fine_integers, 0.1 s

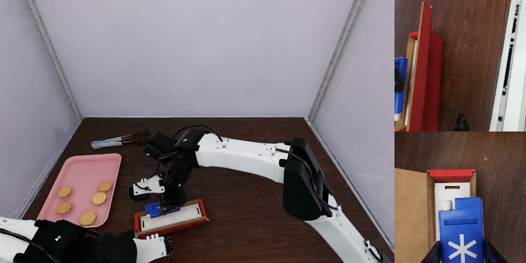R 201 97 84, -12 37 -92, 96 27 -1, 44. L 67 106 91, 42 -55 -72, -91 -23 -35, 0. Camera -161 -2 665, 77 0 -64, 0 -100 0
20079,9730,8363,-16882,-22286,-3307,4401,6702,10558,9136,20864,-18501,10935,0

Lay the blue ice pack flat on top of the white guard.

19288,11166,8197,-17031,-22103,-3595,4116,6687,10536,9158,20863,-18500,10936,0
